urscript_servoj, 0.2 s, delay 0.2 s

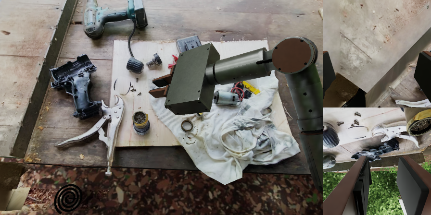R joints -71 92 87 -93 42 83 130, 475 -27 153, 18 73 -66, -95 29 6, 24. L joints -115 -108 74 -120 24 121 -26, 459 443 165, 28 0 -96, 62 -77 18, 72. Camera 226 -21 599, 40 -3 -91, -4 -100 2
servoj([-1.2479, 1.6010, 1.5218, -1.6189, 0.7322, 1.4534, 2.2657]) # right
rq_move(171) # right
servoj([-1.9989, -1.8783, 1.3001, -2.0903, 0.4229, 2.1073, -0.4479]) # left
rq_move(0) # left

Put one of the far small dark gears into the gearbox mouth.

servoj([-1.1189, 1.6326, 1.5180, -1.3791, 0.5631, 1.4493, 2.3567]) # right
rq_move(176) # right
